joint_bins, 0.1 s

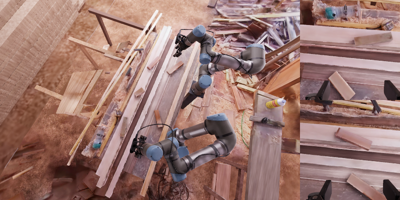R joints -80 -56 -115 -76 89 3, 365 -423 385, 41 5 -91, 11 -99 0, 80. L joints -48 -53 -114 -83 77 34, 362 413 397, 42 5 -91, 10 -99 -1, 83. Camera 295 334 1412, 10 -25 -96, -93 -38 0

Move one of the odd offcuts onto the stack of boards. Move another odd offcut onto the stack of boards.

119 121 121 130 135 100 233 124 124 119 135 138 111 239
